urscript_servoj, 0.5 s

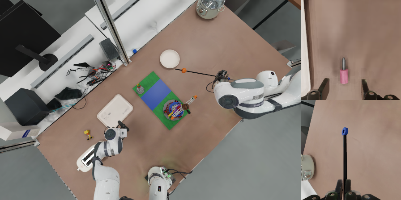R joints 46 -15 11 -117 -29 77 -149, 307 -289 414, 21 -62 -76, -39 66 -65, 6. L joints 40 21 -42 -135 40 144 49, 494 516 40, -1 11 -99, -99 -13 -1, 48. Camera 409 205 1181, 10 -9 -99, -68 -74 0
servoj([0.8044, -0.2638, 0.1982, -2.0458, -0.5021, 1.3353, -2.5949]) # right
rq_move(238) # right
servoj([0.6961, 0.3738, -0.7367, -2.3488, 0.6953, 2.5203, 0.8614]) # left
rq_move(112) # left

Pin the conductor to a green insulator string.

rq_move(255) # right
servoj([0.6683, 0.4252, -0.6954, -2.3224, 0.7523, 2.5250, 0.8240]) # left
rq_move(110) # left
